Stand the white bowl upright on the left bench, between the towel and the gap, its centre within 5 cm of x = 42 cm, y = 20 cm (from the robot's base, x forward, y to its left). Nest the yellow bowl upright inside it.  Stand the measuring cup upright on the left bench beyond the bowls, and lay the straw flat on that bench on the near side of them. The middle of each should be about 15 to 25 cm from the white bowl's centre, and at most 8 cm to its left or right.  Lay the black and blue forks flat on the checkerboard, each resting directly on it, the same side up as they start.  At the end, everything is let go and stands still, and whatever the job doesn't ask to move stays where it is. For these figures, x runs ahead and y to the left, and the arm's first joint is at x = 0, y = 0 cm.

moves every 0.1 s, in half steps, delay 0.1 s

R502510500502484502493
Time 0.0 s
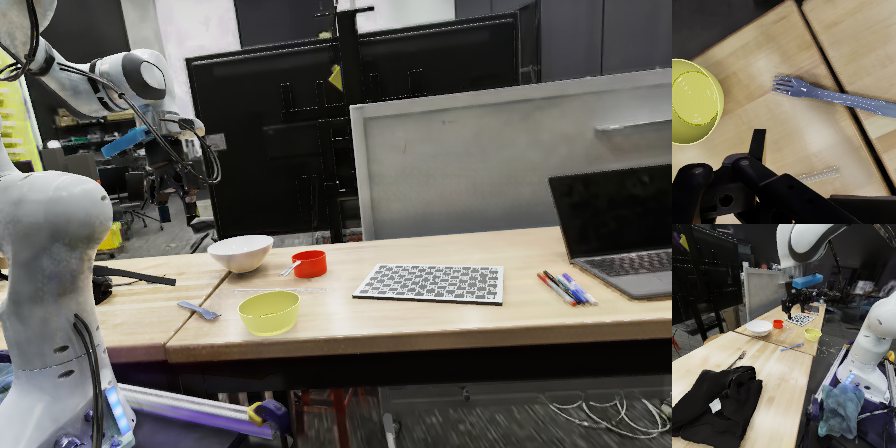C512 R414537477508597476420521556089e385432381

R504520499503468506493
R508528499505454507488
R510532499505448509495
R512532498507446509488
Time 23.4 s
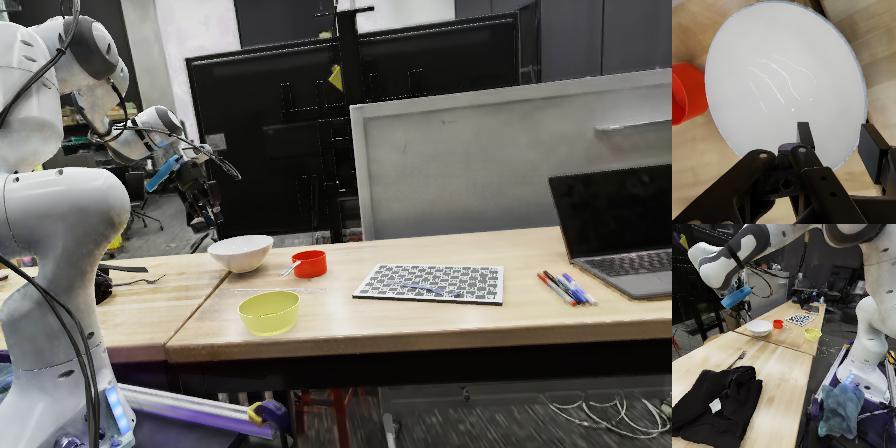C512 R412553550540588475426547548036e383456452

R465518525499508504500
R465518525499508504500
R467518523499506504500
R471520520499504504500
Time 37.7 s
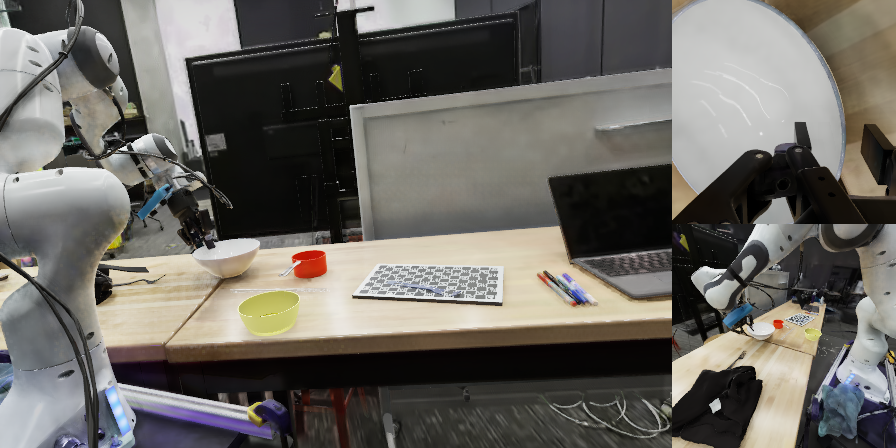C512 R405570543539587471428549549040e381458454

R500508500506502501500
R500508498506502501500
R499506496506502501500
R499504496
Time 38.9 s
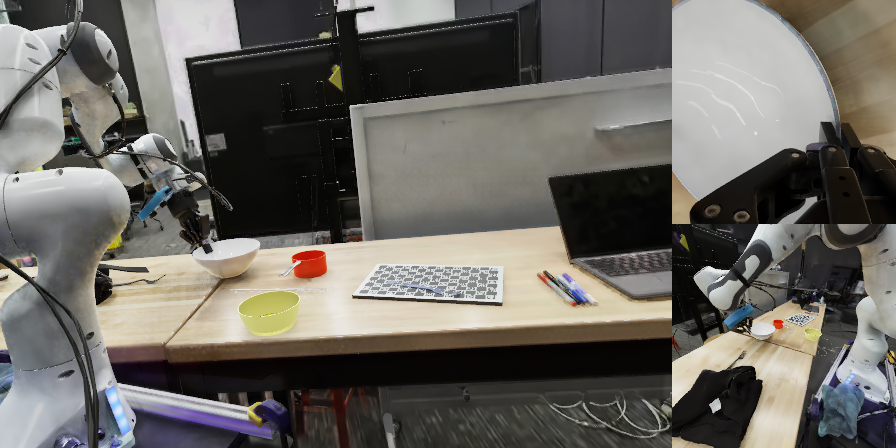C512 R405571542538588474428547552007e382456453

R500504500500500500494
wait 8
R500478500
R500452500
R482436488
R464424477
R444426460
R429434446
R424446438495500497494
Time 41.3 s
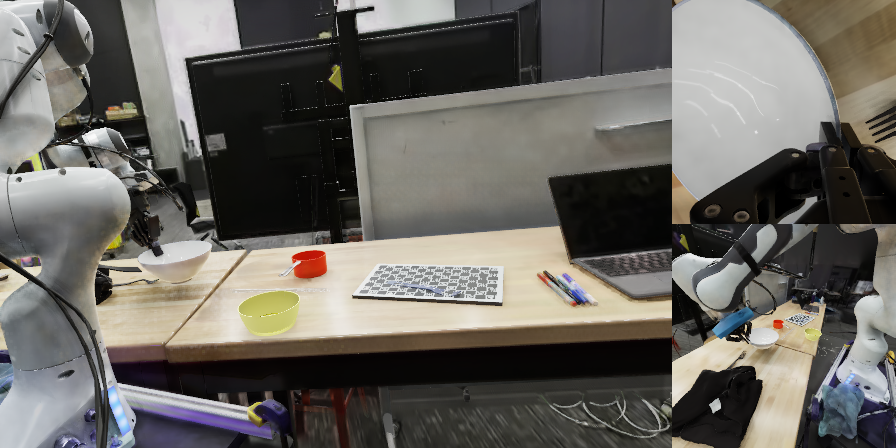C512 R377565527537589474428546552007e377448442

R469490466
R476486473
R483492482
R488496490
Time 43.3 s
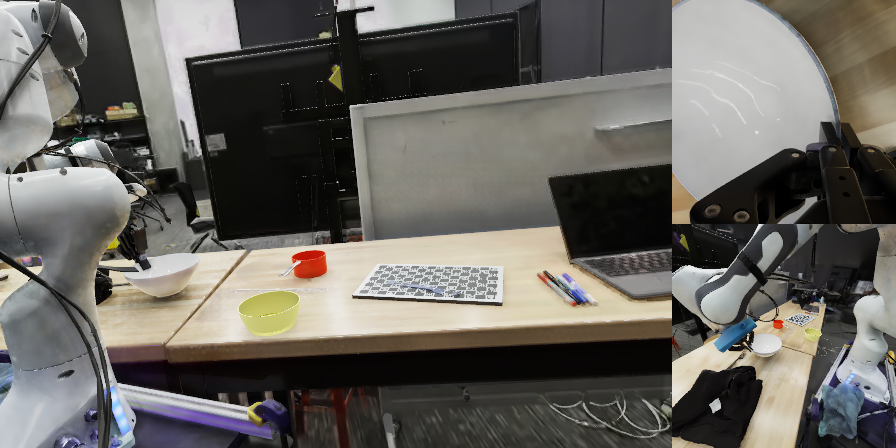C512 R371571521539588473429547552007e375448441

R501498504
hold
hold
hold
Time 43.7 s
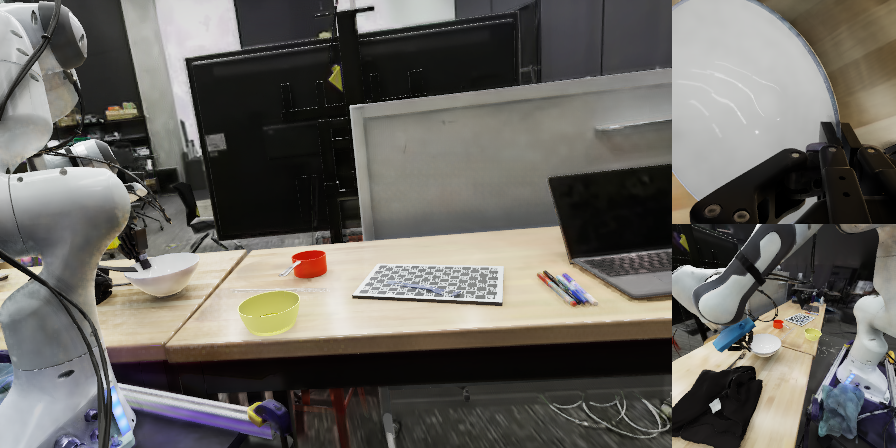C512 R371571522538588473429547552007e375448442

hold
hold
hold
hold
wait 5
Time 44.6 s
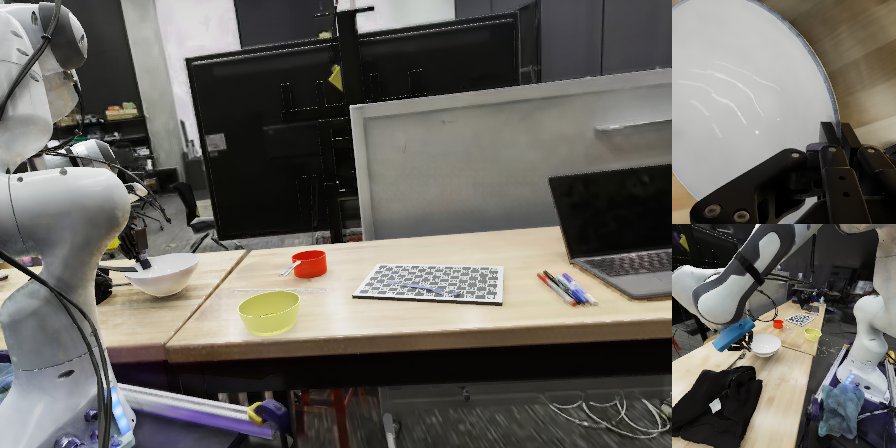C512 R371571522538588473429547552007e375449442

hold
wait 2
R500498500500500500526
R500498500500500500526
R500498500502500500525
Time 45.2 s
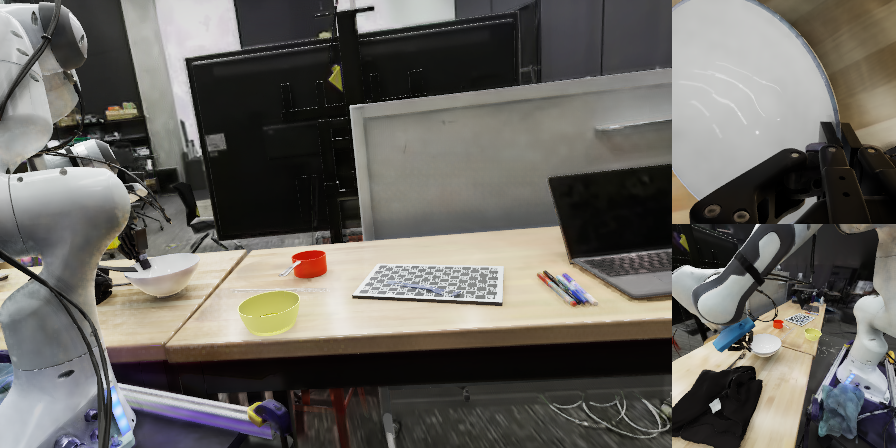C512 R371571521539588472429548552011e375449442

R500500502502498502516
R500500500502498502508
hold
hold
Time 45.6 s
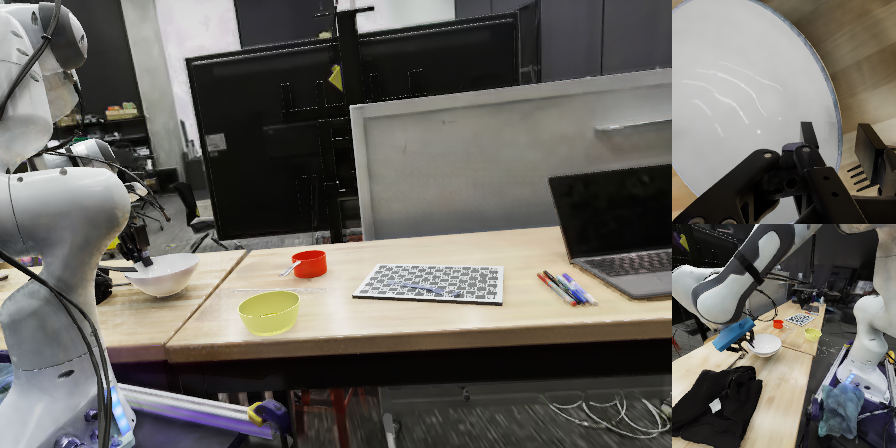C512 R371571521539588472429548552032e375449442

hold
hold
hold
R500504500
R500504500
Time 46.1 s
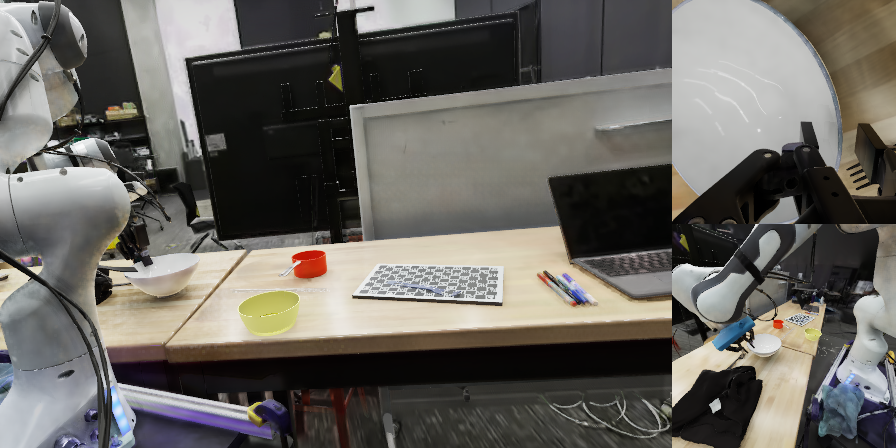C512 R371571521538588473429547552032e375448441

R491482505
R480460513
R464448519502504500500
R451442525502508500500
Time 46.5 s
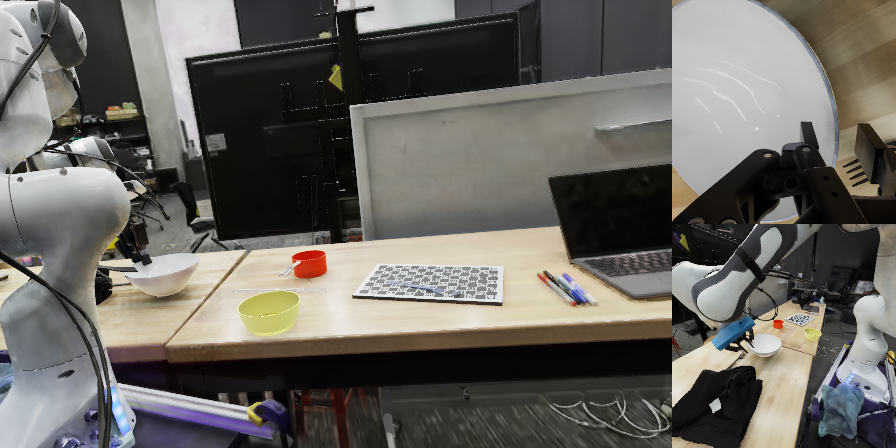C512 R370569522538589474428546552032e375448441

R454454519507522503500
R457470512511536506500
R467482507514546510500
R471488506518550512500
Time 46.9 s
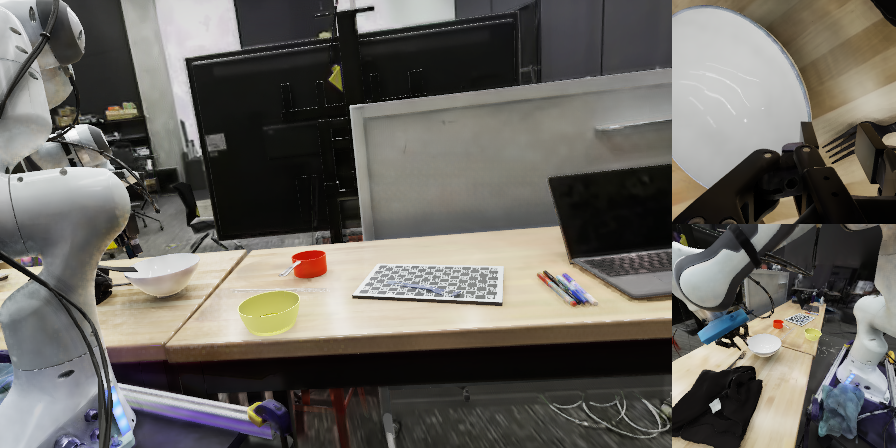C512 R363562525532592476433539562032e376446439

R473490510520552513500
R477494509522552513500
R479494505522552513500
R476496503522552513500
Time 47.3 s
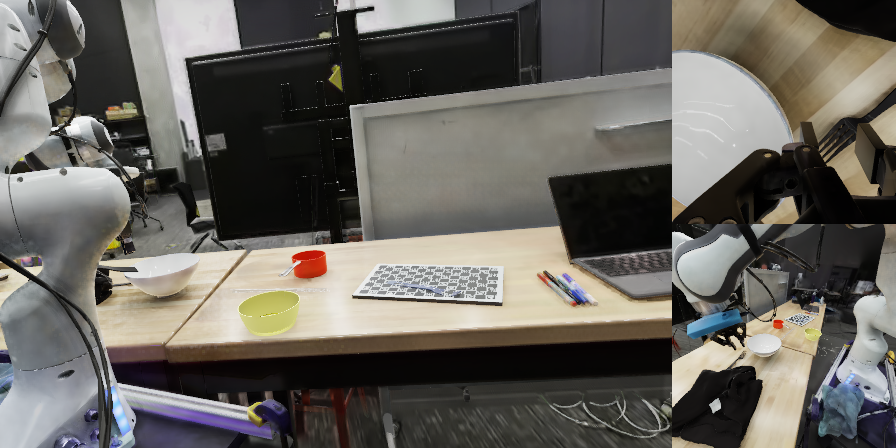C512 R359561527522595480445529578032e377445437

R476496502522552515500
R476496502522552515500
R484498498514540512500
R485498496512538510500
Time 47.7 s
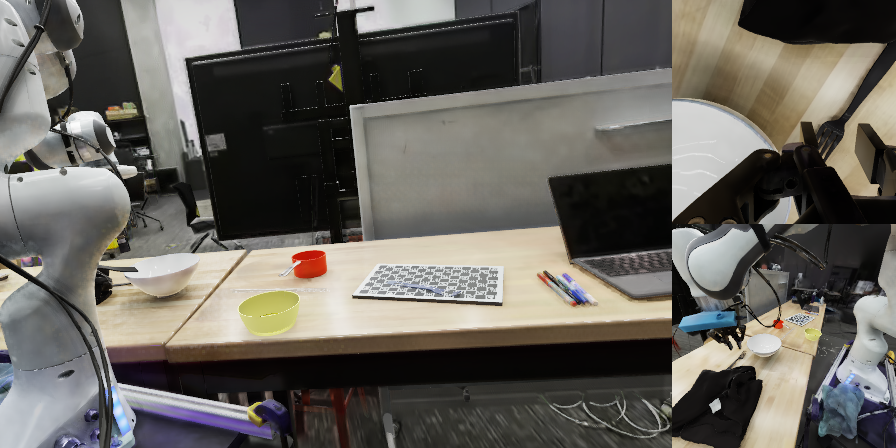C512 R356560529512599488463516592032e379442433

R484498498514538510500
R484500500514534510500
R482498501514536510500
R480498501514538512500
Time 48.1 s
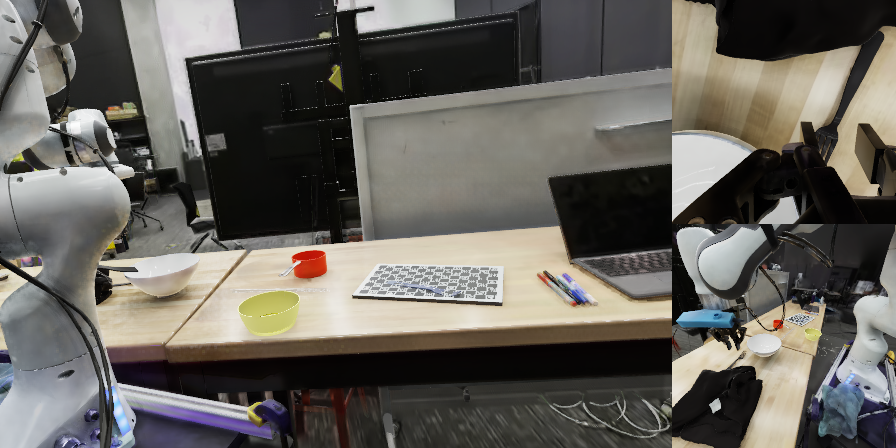C512 R354560530506600494477507597032e381440431

R480498499512536510500
R485498496507526509500
R489500494503516506500
R491500495501510504500
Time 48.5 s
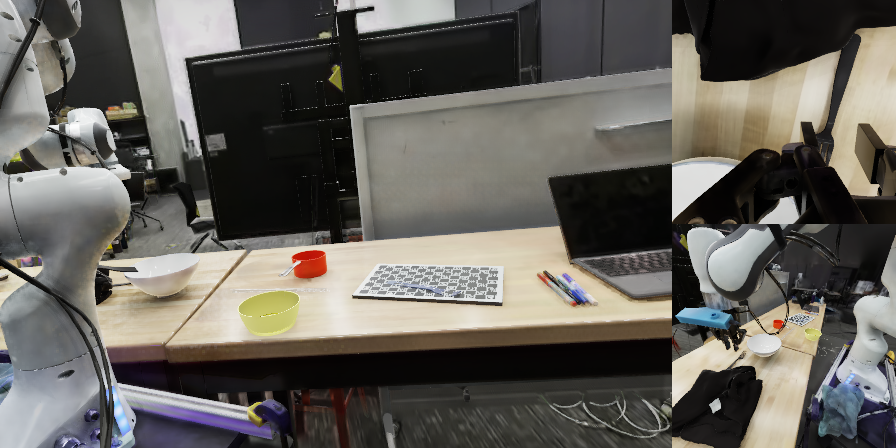C512 R353560530501600500490500600032e382439428

R492500497500508502500
R490502499500508502500
R490502499498508502500
R492502499
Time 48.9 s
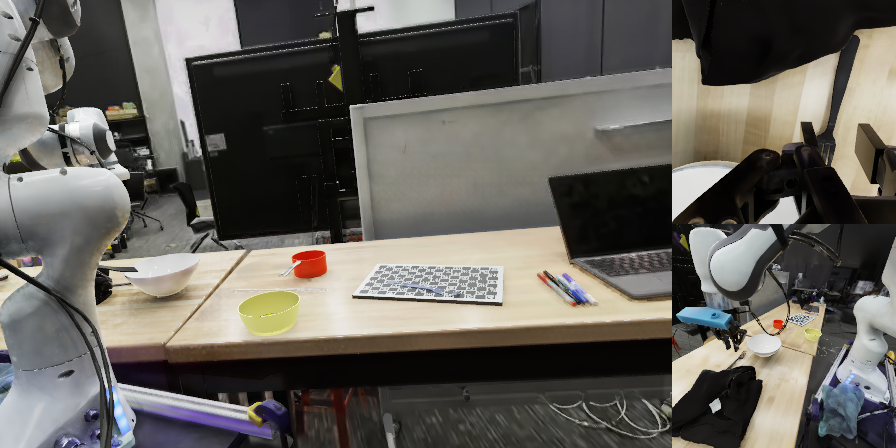C512 R352560530500600500493500600032e382439428

hold
hold
hold
hold
